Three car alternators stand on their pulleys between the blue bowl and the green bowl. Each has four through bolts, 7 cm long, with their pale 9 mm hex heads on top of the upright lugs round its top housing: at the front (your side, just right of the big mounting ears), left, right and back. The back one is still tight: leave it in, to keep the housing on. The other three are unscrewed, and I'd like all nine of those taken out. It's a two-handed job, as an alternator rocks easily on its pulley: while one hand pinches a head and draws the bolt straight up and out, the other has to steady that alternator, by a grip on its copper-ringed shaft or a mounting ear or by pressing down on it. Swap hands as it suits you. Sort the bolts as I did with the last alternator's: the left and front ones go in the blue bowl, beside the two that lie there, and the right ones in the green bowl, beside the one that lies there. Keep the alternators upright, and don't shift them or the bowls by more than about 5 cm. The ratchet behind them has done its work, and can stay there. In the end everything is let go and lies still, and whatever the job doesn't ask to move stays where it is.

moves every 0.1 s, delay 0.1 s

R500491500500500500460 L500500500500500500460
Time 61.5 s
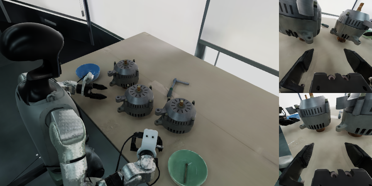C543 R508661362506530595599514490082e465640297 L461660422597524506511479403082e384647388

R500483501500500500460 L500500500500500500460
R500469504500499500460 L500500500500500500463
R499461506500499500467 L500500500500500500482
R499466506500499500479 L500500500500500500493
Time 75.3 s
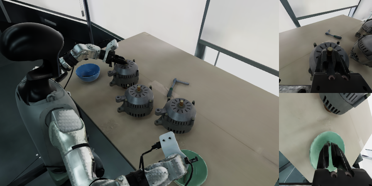C543 R536655334530576558588455513009e480613289 L486635451591539510511500401013e409628423

R502500494499502500512
R502500494
R503500495
R502500495
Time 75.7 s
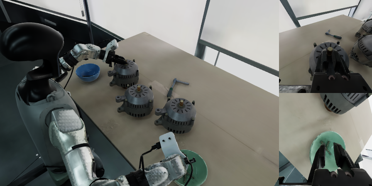C543 R537656334530576558588455513021e481613289 L486635451591539510511500401013e409628423

R502499496
R501499497
R502498499
hold
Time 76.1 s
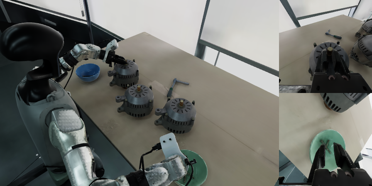C543 R537656333531577556588455513021e480613289 L486635451591539510511500401013e409628423

R499492502 L500500500500500500520
R498484505501500501500 L500500500500500500520
R493476516502499502500 L501492500500502500516
R489472526504498504500 L501482500501504499500
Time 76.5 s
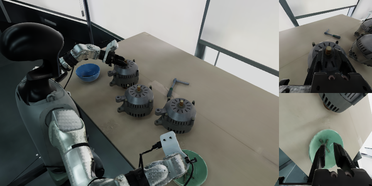C543 R537653333532577555588455513021e481611288 L486635450591540508509499400031e409627423

R485474532504498506494 L503472491501508499500
R483477533505498508494 L505468482501510500500
R488486522504499506500 L504478485500507500500
R487489522504499507500 L505484479500507500500
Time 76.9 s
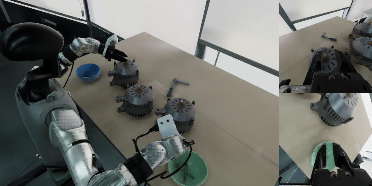C543 R533643343527576559590458513016e483607290 L487626447592539500500500400032e411623425

R485489526504499508500 L506486473500508500500
R482486534505498510500 L509485464501510499500
R481490534505498511500 L510489462501510499500
R480493534505498512500 L510494461501509499500
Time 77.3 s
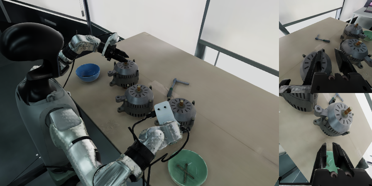C543 R529637353520574565592463513016e487605293 L488623436591540489489499401032e412621426

R480496533505498513500 L510495461501509499500
R480498533505498515500 L511498460501508499500
R480500533505498515500 L511500462501507499500
R480502533504497516500 L511504462501506499500
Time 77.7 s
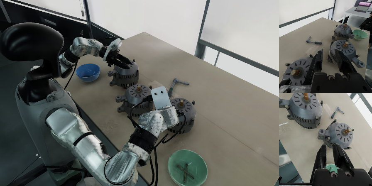C543 R523632367509569572595473513016e492604299 L492622422589540479477499403032e416624424

R481502532504497515500 L511506464501506499500
R487503520502498511500 L508505476501504500500
R488505518502498509500 L507508481501502500500
R490503520503498508500 L507510483501502500500
